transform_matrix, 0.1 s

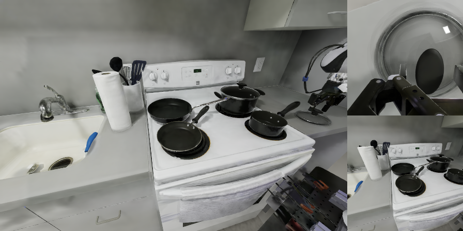R 324 -423 49, 2 0 -100, 57 82 1, 65. Camera 190 575 404, 75 -40 -53, -48 -88 -2
matrix: -0.818 0.574 0.016 0.324 0.574 0.819 -0.003 -0.423 -0.014 0.007 -1.000 0.049; gripper: 0.065

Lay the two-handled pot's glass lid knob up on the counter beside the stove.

matrix: -0.835 0.551 0.001 0.322 0.551 0.835 0.005 -0.419 0.002 0.005 -1.000 0.116; gripper: 0.089
